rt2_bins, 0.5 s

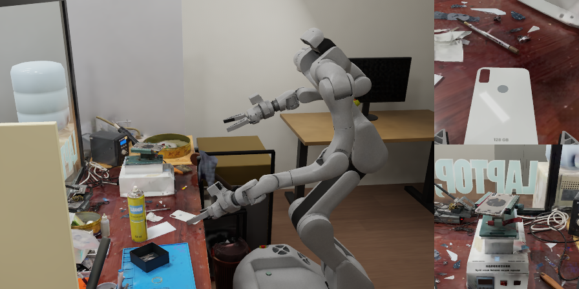R 336 -263 319, 93 -1 -37, 0 -100 2, 119. L 516 87 16, 64 -50 -58, -61 -79 0, 93. Camera 603 1721 949, -10 -93 -34, -99 11 0

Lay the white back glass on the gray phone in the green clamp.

0 128 128 128 128 128 128 3 128 127 126 129 128 129 88
